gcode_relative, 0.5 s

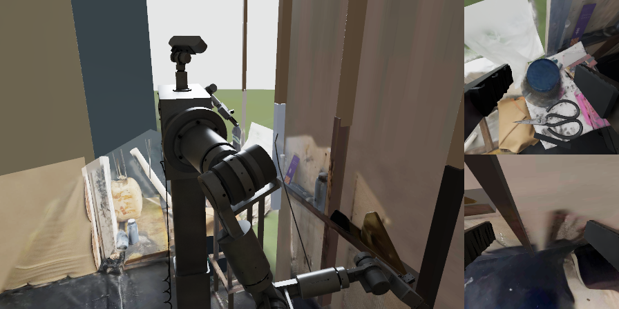R 722 -502 -12, 77 1 -64, 1 -100 0, 96. L 436 960 247, 66 -12 -74, -18 -98 0, 65. Base. Head 38 40. Camera -98 -1251 846, 21 92 -34, 97 -22 0

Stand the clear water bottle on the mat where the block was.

T2 G91 G1 X-42.4 Y7.8 Z44.4 A0.0 B0.4 C0.0 S65.4
M100 (base) 0.0 0.0 0.1
